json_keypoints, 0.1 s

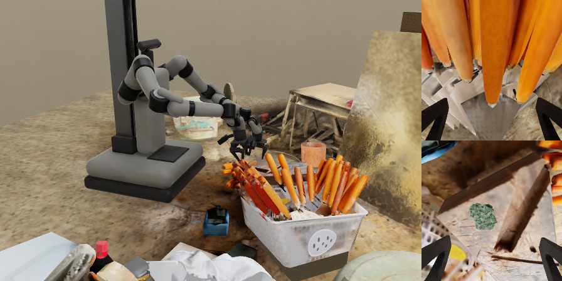R 516 -122 285, 22 4 -97, 10 99 6, 89. L 486 210 162, -8 -1 -100, -99 7 8, 89. Camera 897 -1664 941, -31 89 -34, 94 33 0
{"right": {"points": [489.1, -126.7, 401.6, 510.1, -176.3, 281.2, 521.0, -67.6, 288.1]}, "left": {"points": [496.3, 210.9, 281.7, 432.2, 213.7, 166.5, 540.7, 206.6, 157.6]}}

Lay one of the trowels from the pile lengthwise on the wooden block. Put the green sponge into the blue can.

{"right": {"points": [493.6, -128.1, 400.4, 515.7, -182.9, 282.5, 518.0, -73.6, 282.9]}, "left": {"points": [496.3, 210.8, 281.5, 432.1, 213.6, 166.4, 540.6, 206.5, 157.4]}}
